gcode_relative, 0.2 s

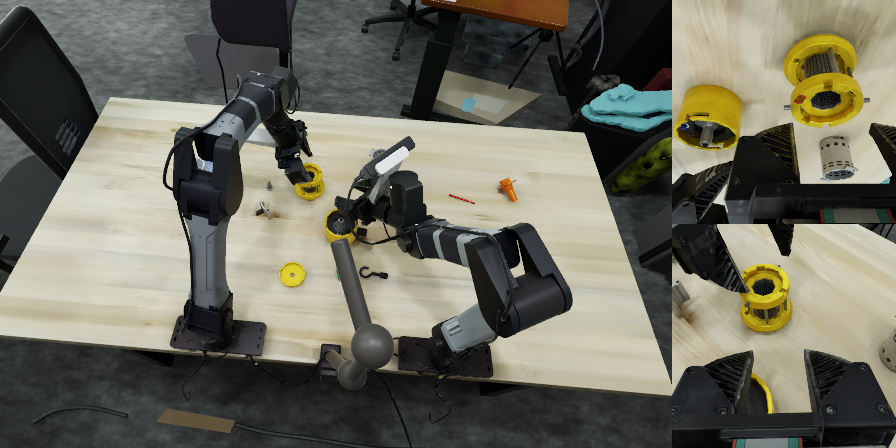R 350 -8 110, 62 65 -43, 73 -69 0, 49. L 425 107 99, 6 -33 -94, 99 13 1, 74. Camera -170 -8 846, 50 3 -87, 9 -100 2

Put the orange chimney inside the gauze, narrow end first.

T1 G91 G1 X6.3 Y-25.1 Z0.0 A-4.3 B2.4 C-3.4 S44.2
T2 G91 G1 X-5.9 Y-2.4 Z4.1 A-0.8 B2.6 C-0.4 S73.8
